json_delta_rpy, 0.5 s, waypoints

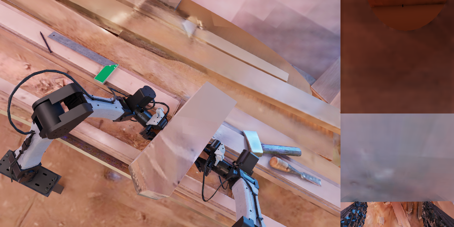R 326 -186 138, 25 91 -33, 96 -28 -8, 55. L 326 -67 102, -17 -95 -24, -98 17 4, 57. Camera -1 -4 932, 46 -4 -89, 41 -88 25

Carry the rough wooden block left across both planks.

{"right": {"position": {"x": -9.5, "y": 69.5, "z": 45.9}, "rotation": {"roll": 5.6, "pitch": -5.5, "yaw": 11.2}, "grip": 0.60}, "left": {"position": {"x": -11.8, "y": 31.2, "z": 51.9}, "rotation": {"roll": -5.0, "pitch": -7.3, "yaw": -3.3}}}
